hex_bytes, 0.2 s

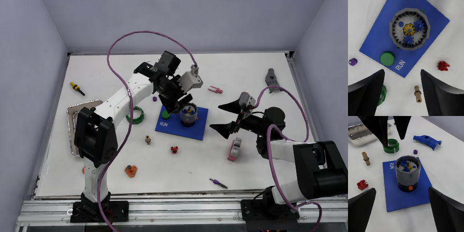R 168 811 464, -91 1 42, 42 0 91, 85. L 7 818 515, 48 86 18, 39 -3 -92, 59. Camera 969, 0 87 50, 100 -1 0

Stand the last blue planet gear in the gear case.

8008008008008008000056BC76679089980E6F651A
